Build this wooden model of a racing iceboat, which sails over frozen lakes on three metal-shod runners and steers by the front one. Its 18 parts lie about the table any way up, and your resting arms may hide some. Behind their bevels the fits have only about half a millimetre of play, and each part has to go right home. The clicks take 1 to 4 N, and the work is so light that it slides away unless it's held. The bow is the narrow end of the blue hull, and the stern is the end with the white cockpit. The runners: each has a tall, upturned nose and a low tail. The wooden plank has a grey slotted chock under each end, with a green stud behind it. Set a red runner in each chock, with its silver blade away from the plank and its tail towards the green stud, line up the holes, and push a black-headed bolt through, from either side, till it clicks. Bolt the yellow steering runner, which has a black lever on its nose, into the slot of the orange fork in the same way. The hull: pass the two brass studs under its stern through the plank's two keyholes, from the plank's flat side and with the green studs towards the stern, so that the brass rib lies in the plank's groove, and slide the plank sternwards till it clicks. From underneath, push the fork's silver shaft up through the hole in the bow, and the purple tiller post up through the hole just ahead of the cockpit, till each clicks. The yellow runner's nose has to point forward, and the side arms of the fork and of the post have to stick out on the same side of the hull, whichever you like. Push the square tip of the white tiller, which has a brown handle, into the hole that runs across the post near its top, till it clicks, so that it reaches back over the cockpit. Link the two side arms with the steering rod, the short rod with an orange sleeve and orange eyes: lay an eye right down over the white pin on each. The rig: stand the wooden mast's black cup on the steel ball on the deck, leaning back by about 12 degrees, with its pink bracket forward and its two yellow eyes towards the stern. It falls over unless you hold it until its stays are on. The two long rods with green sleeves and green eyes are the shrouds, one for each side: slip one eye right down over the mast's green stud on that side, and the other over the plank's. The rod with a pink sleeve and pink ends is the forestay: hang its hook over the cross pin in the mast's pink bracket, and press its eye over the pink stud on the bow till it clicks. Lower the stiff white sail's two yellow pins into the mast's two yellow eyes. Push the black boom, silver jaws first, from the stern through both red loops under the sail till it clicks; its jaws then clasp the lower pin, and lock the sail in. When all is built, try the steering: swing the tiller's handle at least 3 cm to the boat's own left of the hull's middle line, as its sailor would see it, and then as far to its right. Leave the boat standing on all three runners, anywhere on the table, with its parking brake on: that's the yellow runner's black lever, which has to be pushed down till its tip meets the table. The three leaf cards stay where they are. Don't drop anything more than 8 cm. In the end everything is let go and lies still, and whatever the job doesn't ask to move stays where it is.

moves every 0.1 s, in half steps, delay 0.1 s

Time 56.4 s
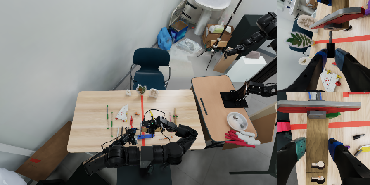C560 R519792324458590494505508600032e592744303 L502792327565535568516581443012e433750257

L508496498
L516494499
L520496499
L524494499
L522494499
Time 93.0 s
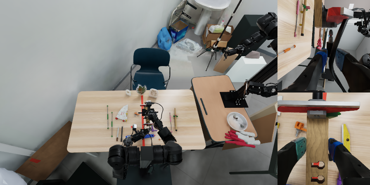C560 R520801373481583552598515511032e561766299 L532792328583514554510401509012e477770249

L498502508
L498502508
L497502512
L497500518
L495500522
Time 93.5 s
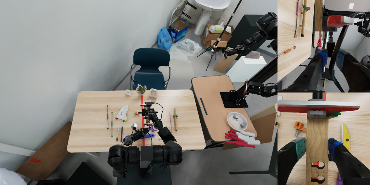C560 R521801373482583552598515511032e561766299 L531793329584514553510401510012e477771250

R496502496 L493500526
R498502498 L495500518
L495500516
R496502494 L495500520
R496502494 L493500522
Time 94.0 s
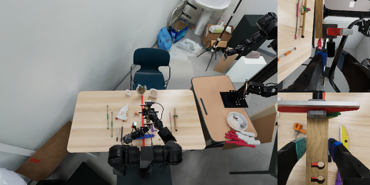C560 R521801374483583554598514511032e561766299 L531793332585514551510401509012e477772253

R494504492 L491500520
R493504490494498502490 L491500518502494500490
R493506488494498502490 L491498510502494502490
R493506488494498502490 L492498504500494502490
R491506487494498502490 L494500500500494502490
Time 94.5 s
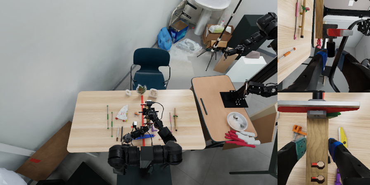C560 R522800374483583554598514510032e562766299 L531793332585513551510401510012e477772254

R493506490 L494500504500494502490
R494504492 L496502504
R494502496 L498500502
R496500498 L496500504
R496500498 L496500504
R496500498 L498500504
R496500496 L498500504
R496500496 L496500502
R496500498 L496500502
R496502498 L498500504
R496502498 L498500504
R496500498 L496500504
R496500498 L496500502
R496502496
R496502498 L498500504
R496502498 L495500510
R496500498 L493500516502496500490
R496500498 L491500522
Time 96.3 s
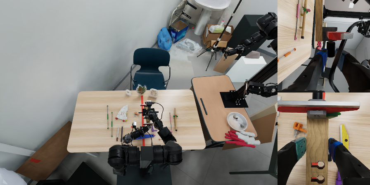C560 R521801373482583553598514510032e561766299 L531793332585514552510401510012e477772254

R496502496 L489502525502494502490
R494504494 L489500523502492502490
R495506490494498502490 L489500519502492502490
R495506488494498502490 L489500519502492500490
R495506488494500502490 L489500513500490500490
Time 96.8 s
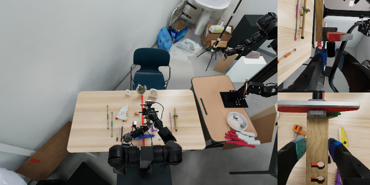C560 R522800374483582554598513511032e561766300 L531793333585513551510401508012e477773255

R493508488494500502490 L490500505500490502490
R493506488494498502490 L490500501500490502490
R494504492 L492502500500492502490
R496504494 L494502502
R498502496 L494502506
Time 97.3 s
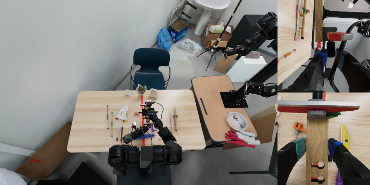C560 R521801373482583552598515511032e561766299 L531793332584513553510401509012e477772253

L494500508
L494500508
L494502506
L494502506
L494500508
L494500508
L494502508
L494502506
L494502506
L494502508
L494502508
L494502508
L497500510
L499500512
L499500520
L497500526502494500490
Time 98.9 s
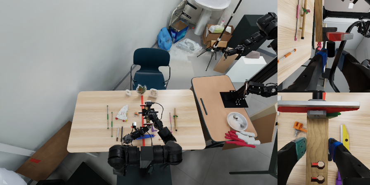C560 R521801373483583553598514511032e561766299 L531793332584513552510401509012e477772253

R496502498 L494500532502490500490
R494504494 L492500536500488500490
R491506489494500504490 L490500532500488502490
R489508485492500506490 L488500529500488502490
R487508483492498506490 L487500519500490502490
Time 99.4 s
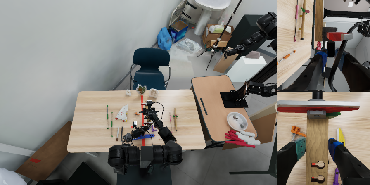C560 R523800375484582556599512510032e562766300 L532793334585513552510401508012e478773255

R487510483492498506490 L487498513500490502490
R487510483490498505490 L488498507500492502490
R489508485492498504490 L490502507500492502490
R489506489494498504490 L492500506500492502490
R488504491496498504490 L492500502500494502490
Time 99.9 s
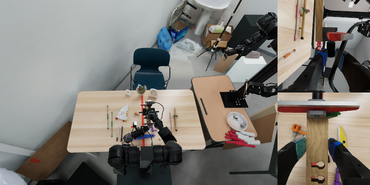C560 R522801374483583553599513510032e562766299 L532793333584513552510401509012e477772254

R490504491 L492500500
R492502496 L494500504
R494502498 L496500506
R496500498 L496500508
R496500498 L496500508
R496500498 L496500508
R496502498 L496500508
R494502498 L496500508
R496500498 L496500506
R496502498 L496500506
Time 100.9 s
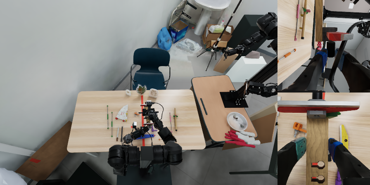C560 R521801373482583553598514511032e562766299 L531793332584514553510401509012e477772254

R496502498 L496500506
R496502498 L496500506
R496502498 L496500506
R496502498 L496500506
R496502498 L496500504500502500490
R496502498 L494500504500510498490
R496502498 L493498510500510498490
L495498516500506500490
L495498522
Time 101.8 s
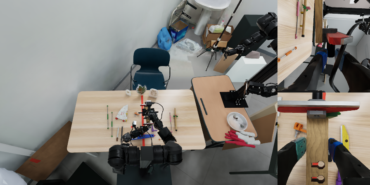C560 R521801374482583553598514511032e561766299 L531793333587514547511401509012e476773256

R498502496 L493498524500500498490
R496504494 L493498520e515502515
R495506490494500502490 L493500518e516502507
R495506490494500502490 L493498518500494500490
R495506488494498502490 L493498510500494500490
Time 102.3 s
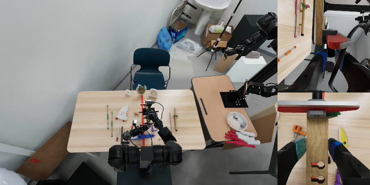C560 R522800375483582555599513510032e561766300 L531793334588513545510401509012e477773258

R495506488494498502490 L494498504500494500490
R493506488494498502490 L494498500500494500490
R495506490 L494500496
R496504492 L496502494
R498504494 L498502496
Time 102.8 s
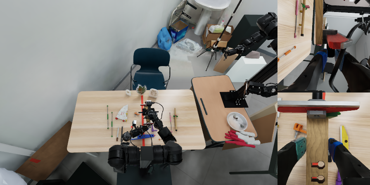C560 R521801373482583552598515511032e561766299 L531793333587513547510401510012e477773257

hold
hold
hold
L498500500500498500514
L498500500500498500514
L500500500500500500510
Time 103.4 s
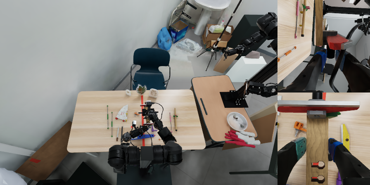C560 R520802372481584551598515511032e562766299 L530793334586513549510401509023e476773256

R502496506 L502500494
R502496506 L502500494
R502498506 L502500494
R506490498502502504490 L477498481502506502500
R510480495501504510490 L450496465502508504500
R514480495501504510490 L446498465502506504500
R522478495503506510490 L475506477507516512500e490500499
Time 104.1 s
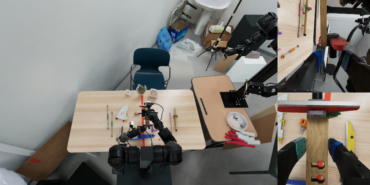C560 R520799370476584550597521511032e563767297 L521793331585516549513401508024e473772255

R518470495503506512490 L501516482513530519500e499506522
R518466495503506514490 L509516490515532519500
R518466495505506516490 L505522490513532523500
R518468493505506516490e501510472 L503524486513532525500
R520470495503508514490e499510474 L505522484515534523500
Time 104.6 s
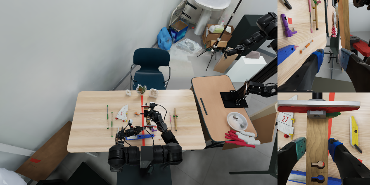C560 R522793365466580550593535508032e566768293 L520797330590527533532406491024e470773260

R516468495505508516490 L505524484513534523500
R512468495505508516490 L503524484513534525500
R516470495503508514490 L501522482513534525500
R518470495503508514490 L499522482513534525500
R518470497505508516490 L497524482513534525500
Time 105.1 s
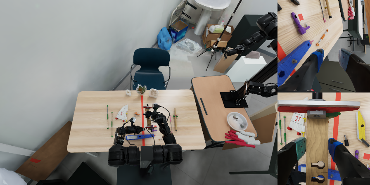C560 R523786361456574551587548505032e566770287 L520802329589543517546417469024e465773267

R516472495505508516490 L497524482511532525500
R516474495503508514490 L495524480511532527534
R514472497503508514490 L495522480513534527534e468490528
R514472497503508514490 L493522480513534525521e464488530
R514474497503508514490 L489522479513534527500
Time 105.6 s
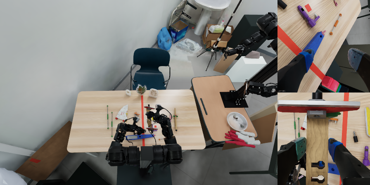C560 R524780358447567552579561502032e567771283 L519807328580559504552433447057e461772274

R512476497503508514490 L489522479511532527500
R512476497503508516490 L489520479511532527500
R508476494503508516490 L487520479513532527500e477486527
R510476497503508516490 L487518479512532529500e472484529
R508476496503508516490 L481520479512532531500
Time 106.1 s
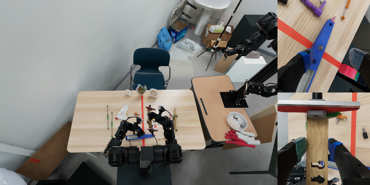C560 R524774354439558554569572500032e566772278 L516811326565576496550453427058e457769280

R508476496503508514490 L485516479513532527500
R506476496503508516490 L481518479511530529500
R506478496501508516490 L481518479511530529500e481484525
R508480496501508516490e505500484 L483516479513532527500e478480529
R506480496503508516490e507498484 L475516481514532531500
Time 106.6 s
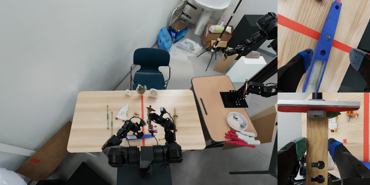C560 R523769351431548554556583498032e563773274 L513815324547588494538473412058e454767285

R508482498503510512490 L477514479512530529500
R508482498501510514490 L479514477511530529500
R504480498501508516490 L477514477511530529500e489484523
R506482500501510516490 L477512479512530529500e487480527
R506486502503508510490 L477518485509522522500
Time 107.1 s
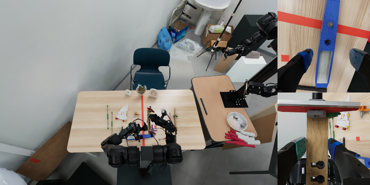C560 R523765348427539557544590496032e562773270 L509817321526596498520493402058e453764289

R506492504504508506490 L485522485503512514500
R506492506502506504490 L487522487499506512500
R506494506502506504490e504500496 L487522487497506512500e500496508
R508494506502506504490 L491522487499506510500e500496508
R508496504502506502490 L489520489499506510500
